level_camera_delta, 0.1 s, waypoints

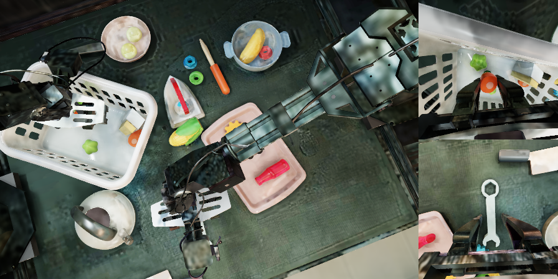R -28 687 -41, 10 94 -33, -97 2 -23, 47. L -275 655 166, 1 99 14, 100 0 -5, 32. Camera 701, 0 98 19, 100 0 0

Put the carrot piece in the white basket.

R500500500500500500456 L496504495500500500516
